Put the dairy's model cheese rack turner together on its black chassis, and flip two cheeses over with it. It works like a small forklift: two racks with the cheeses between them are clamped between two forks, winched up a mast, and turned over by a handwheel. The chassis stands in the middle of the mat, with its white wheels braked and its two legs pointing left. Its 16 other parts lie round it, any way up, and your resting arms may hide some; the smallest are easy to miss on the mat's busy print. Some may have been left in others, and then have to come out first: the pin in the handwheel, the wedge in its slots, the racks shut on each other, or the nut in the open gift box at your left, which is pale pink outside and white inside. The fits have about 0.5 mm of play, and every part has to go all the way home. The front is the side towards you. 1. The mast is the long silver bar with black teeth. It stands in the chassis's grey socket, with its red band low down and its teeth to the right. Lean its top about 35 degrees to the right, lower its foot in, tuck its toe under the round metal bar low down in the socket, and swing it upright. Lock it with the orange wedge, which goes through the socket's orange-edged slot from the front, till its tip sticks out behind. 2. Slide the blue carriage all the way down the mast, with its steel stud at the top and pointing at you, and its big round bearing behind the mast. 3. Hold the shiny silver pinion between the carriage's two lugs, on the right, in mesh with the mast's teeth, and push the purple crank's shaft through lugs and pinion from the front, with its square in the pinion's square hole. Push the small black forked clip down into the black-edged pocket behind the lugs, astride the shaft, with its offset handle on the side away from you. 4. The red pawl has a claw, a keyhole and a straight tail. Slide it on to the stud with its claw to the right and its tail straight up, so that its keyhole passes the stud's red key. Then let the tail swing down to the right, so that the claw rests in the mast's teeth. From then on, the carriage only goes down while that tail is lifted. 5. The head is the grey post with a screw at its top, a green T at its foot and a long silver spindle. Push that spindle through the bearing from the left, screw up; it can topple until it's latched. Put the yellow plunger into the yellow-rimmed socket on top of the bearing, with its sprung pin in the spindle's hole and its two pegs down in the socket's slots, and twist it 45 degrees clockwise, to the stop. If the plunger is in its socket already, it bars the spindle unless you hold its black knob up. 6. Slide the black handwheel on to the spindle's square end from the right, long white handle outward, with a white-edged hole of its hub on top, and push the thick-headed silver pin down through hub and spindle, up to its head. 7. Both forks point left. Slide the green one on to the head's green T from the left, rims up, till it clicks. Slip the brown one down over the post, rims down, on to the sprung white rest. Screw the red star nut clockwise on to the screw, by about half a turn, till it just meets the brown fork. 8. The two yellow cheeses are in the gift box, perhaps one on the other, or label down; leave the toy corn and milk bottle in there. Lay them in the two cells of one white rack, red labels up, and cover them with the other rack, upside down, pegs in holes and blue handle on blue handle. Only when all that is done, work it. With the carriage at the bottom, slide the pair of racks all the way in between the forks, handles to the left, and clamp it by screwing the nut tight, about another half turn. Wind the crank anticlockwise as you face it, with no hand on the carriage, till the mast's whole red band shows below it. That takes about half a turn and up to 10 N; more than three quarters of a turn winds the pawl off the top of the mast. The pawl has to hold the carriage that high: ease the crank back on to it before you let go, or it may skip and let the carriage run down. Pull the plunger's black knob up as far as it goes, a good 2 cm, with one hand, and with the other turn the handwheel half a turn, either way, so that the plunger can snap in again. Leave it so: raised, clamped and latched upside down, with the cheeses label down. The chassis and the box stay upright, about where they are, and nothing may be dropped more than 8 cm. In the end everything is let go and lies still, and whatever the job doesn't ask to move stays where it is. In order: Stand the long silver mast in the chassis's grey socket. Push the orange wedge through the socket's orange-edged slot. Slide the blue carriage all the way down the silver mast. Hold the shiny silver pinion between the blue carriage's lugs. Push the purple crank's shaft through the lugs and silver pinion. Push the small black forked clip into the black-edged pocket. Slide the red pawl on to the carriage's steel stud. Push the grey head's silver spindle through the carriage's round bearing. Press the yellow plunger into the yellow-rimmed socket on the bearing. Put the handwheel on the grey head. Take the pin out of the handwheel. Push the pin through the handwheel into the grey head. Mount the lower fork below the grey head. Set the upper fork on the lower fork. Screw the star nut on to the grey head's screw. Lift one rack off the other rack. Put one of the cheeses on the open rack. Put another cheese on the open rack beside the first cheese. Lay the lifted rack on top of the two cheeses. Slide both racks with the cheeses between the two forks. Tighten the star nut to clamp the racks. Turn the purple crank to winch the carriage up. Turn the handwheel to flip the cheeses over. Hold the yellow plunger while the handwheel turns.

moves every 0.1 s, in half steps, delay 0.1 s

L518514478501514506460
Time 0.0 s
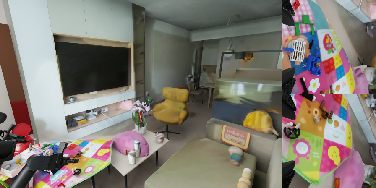C514 R364696484509560579599502487082e317680374 L213696552551559563578499438082e175685439

L534526455501528513460
L523524464498520508460
L524522466498522508473
L534528455499530514490e442468487
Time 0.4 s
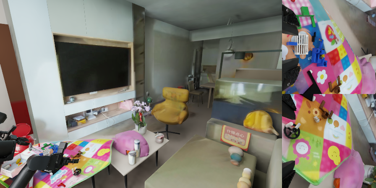C514 R364696484509560579599502487082e317680374 L218700545556562555567505426042e169682436

L524524466499520510500e451474491
L525524463499520510500
L533528453500530512500
L524520466499522507500
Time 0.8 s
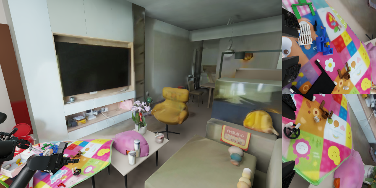C514 R364696484509560579599502487082e317680374 L225705537560567544551510415039e161677435

L521524465499520510500
L533530453499528514500
L526522465499520510500
L525522463500522509500
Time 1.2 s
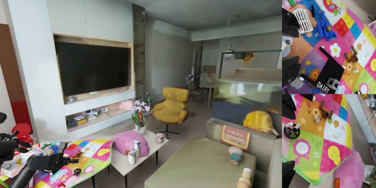C514 R364696484509560579599502487082e317680374 L230709530561571534538512408039e154673437

L533528453501530513500
L522522467499520510500
L524520466499520507500
L534526455500530512500
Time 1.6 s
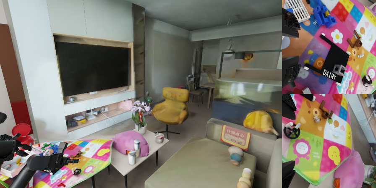C514 R364696484509560579599502487082e317680374 L235713523561575525521515403039e149670441

L524522466499522510500
L523520468500520509500
L533528456501528513500
L525520467500520509500
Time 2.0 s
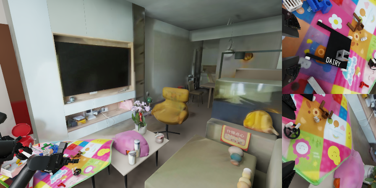C514 R364696484509560579599502487082e317680374 L241719514558580514501516401039e146668449

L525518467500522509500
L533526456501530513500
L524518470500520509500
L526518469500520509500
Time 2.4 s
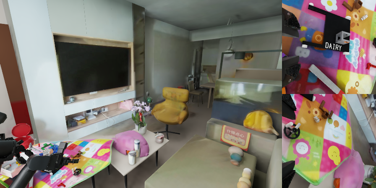C514 R364696484509560579599502487082e317680374 L246722507554584505485516402039e145667460

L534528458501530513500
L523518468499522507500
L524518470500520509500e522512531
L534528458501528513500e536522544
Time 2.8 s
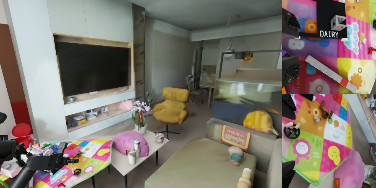C514 R364696484509560579599502487082e317680374 L251727500547588497468514406039e148669468

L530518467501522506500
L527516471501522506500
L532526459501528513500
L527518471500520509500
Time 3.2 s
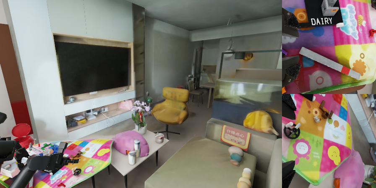C514 R364696484509560579599502487082e317680374 L257732492539592489450510414039e155672475

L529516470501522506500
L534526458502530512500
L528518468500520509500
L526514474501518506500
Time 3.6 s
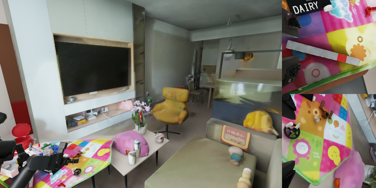C514 R364696484509560579599502487082e317680374 L262736485531594483437507423039e164676480

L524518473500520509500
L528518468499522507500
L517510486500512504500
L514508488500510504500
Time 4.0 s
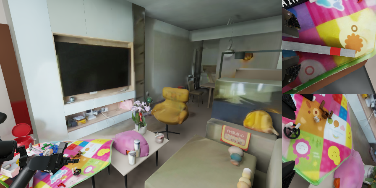C514 R364696484509560579599502487082e317680374 L266739480524595480428503431039e171679483

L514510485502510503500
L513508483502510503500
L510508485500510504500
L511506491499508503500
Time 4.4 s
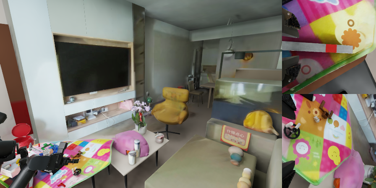C514 R364696484509560579599502487082e317680374 L268741477519596479423501436039e175680484

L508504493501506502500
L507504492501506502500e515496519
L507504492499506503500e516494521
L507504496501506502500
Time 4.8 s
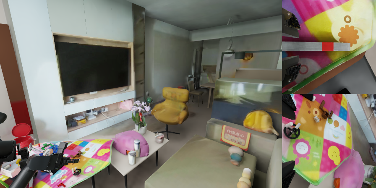C514 R364696484509560579599502487082e317680374 L270742475517596478420500439039e178680486

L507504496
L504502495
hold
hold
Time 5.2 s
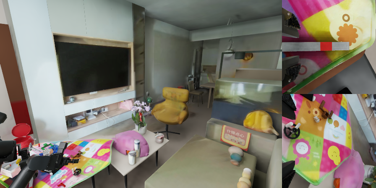C514 R364696484509560579599502487082e317680374 L270742474516596478419500441039e180680487

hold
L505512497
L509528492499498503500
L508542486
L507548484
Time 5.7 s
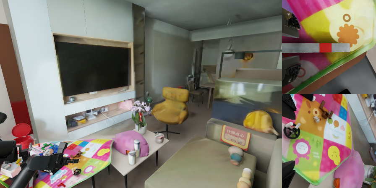C514 R364696484509560579599502487082e317680374 L272747474516596479420500440039e181681486

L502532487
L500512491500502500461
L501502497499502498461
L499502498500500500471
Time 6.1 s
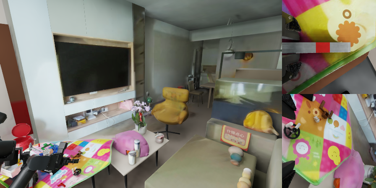C514 R364696484509560579599502487082e317680374 L273751472516596478419500441022e182682484

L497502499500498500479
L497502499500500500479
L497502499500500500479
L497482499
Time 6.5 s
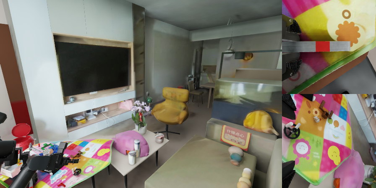C514 R364696484509560579599502487082e317680374 L273751472516596478420500440022e182682484

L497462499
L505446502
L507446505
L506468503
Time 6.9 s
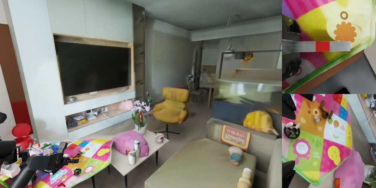C514 R364696484509560579599502487082e317680374 L272743472515596478420499440022e182681486

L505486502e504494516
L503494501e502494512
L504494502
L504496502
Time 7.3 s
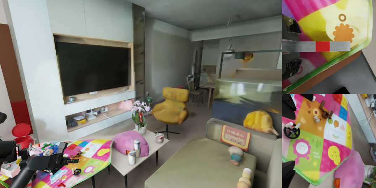C514 R364696484509560579599502487082e317680374 L272742472515596478420499440022e182680488

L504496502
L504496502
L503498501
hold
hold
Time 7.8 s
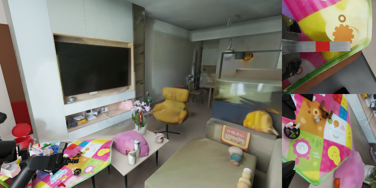C514 R364696484509560579599502487082e316680372 L272741472516596478420500440022e182680489

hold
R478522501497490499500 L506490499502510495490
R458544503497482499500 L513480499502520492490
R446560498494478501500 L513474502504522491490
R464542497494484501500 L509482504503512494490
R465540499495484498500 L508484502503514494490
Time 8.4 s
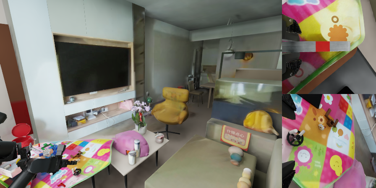C514 R356704485500562578600501499082e316677367 L275737472519596478413506451022e182678491

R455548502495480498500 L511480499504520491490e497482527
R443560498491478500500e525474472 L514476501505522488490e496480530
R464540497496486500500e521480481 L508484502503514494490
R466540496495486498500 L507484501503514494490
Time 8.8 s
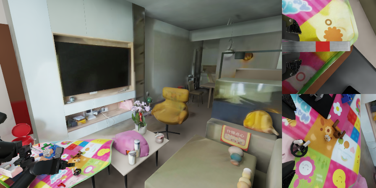C514 R348713485491564576599500512082e320673364 L277733472522595478408513463022e181675495

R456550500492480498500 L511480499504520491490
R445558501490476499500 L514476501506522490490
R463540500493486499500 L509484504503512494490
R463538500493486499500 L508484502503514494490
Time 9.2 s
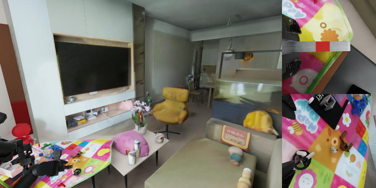C514 R339722485482568571597499525082e325671363 L280729471525594478405519475022e181673498

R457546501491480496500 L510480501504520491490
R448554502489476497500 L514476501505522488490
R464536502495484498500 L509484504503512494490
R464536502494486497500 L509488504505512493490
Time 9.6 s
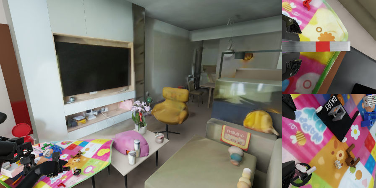C514 R331730486475572564593499537082e331671366 L282725471528593477404525488022e180671501

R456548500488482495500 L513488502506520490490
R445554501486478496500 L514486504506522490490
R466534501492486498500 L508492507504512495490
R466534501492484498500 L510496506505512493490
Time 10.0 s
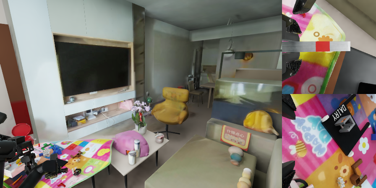C514 R323739486470577556588499548082e336672371 L284723471531592476405532501022e180669503

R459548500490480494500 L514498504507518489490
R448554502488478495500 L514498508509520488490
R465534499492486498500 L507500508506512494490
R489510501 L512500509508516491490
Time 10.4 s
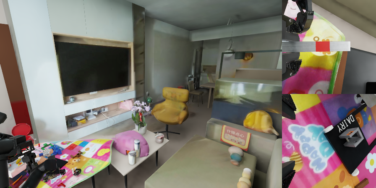C514 R315747487466582546581500559082e339673377 L287722472535591477409538514022e181667506

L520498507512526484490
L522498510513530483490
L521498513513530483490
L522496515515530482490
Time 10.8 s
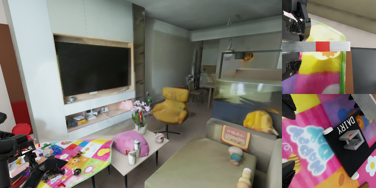C514 R315747487466582546581500559082e339673378 L291721473541588476420547536022e182663509

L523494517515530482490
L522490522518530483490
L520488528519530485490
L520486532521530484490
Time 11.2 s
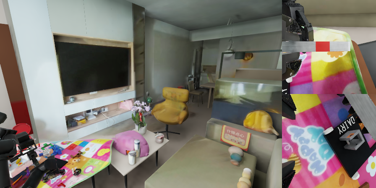C514 R315747487466582546581500559082e339673378 L296719476547585476437551559022e185659513

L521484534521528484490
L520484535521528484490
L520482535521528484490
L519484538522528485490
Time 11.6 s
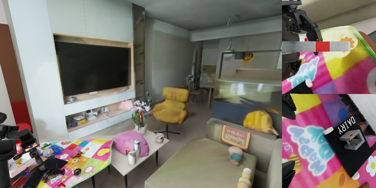C514 R315747487466582546581500559082e339673378 L300716482552582478458547577022e187654518

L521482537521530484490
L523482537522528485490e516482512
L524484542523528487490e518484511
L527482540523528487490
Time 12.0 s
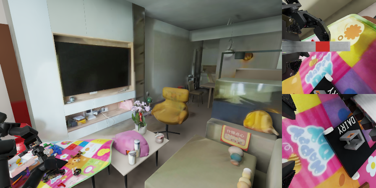C514 R315747487466582546581500559082e339673378 L303713489556580478482538591022e191649521

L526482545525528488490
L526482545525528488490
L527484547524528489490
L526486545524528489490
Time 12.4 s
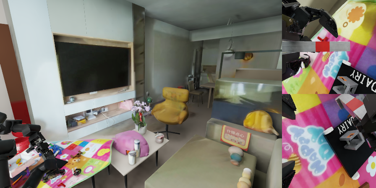C514 R315747487466582546581500559082e339673378 L308710497558578479505523597022e194644523

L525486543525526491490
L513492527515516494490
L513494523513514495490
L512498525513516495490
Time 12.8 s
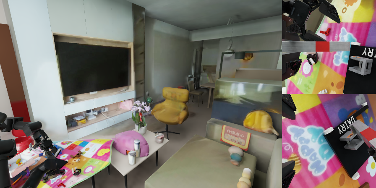C514 R315747487466582546581500559082e339673378 L312708503559578480521510597022e196639525

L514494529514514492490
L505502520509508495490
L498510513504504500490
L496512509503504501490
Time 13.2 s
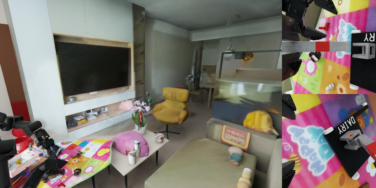C514 R315747487466582546581500559082e339673378 L313708506560578480529503596022e196638526

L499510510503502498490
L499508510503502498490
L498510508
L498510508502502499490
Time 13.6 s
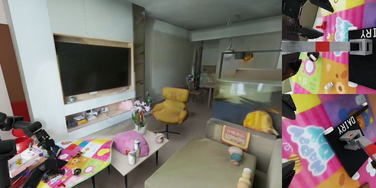C514 R315747487466582546581500559082e339673378 L312710507560578480531500595022e196637526

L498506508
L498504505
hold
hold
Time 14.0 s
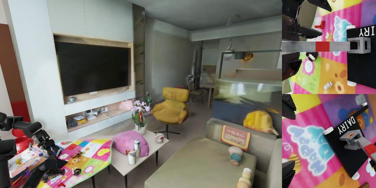C514 R315747487466582546581500559082e339673378 L312711508560577480531500595022e196638526

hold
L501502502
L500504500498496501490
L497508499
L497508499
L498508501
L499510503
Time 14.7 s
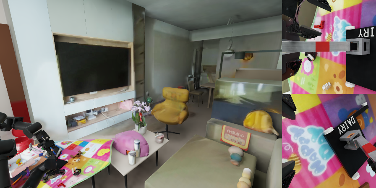C514 R315747487466582546581500559082e339673378 L312712508560578481530500595022e195639525

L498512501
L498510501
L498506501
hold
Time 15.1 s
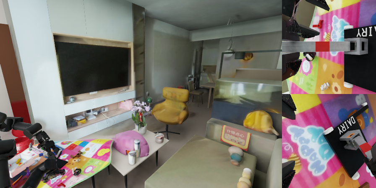C514 R315747487466582546581500559082e339673378 L312714508560578481530501595022e195639525

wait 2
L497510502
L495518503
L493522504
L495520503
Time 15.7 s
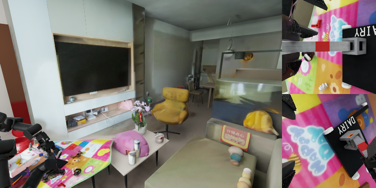C514 R315747487466582546581500559082e339673378 L311717509560577481530501595022e194640525

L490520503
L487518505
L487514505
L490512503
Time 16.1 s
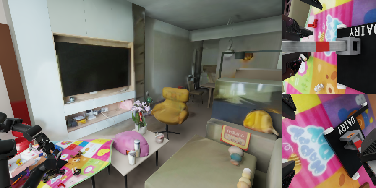C514 R315747487466582546581500559082e339673378 L309720509560578481530501595022e193641524

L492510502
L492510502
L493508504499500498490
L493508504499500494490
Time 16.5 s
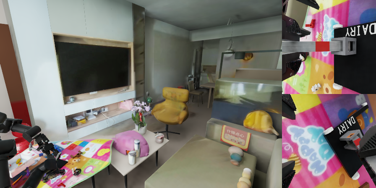C514 R315747487466582546581500559082e339673378 L308722510561577480530501595022e191642524

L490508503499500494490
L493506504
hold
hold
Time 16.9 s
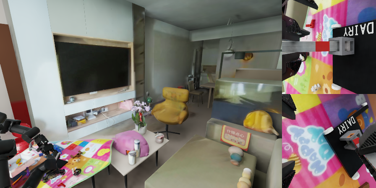C514 R315747487466582546581500559082e339673378 L307723510563575480530500595022e188643523

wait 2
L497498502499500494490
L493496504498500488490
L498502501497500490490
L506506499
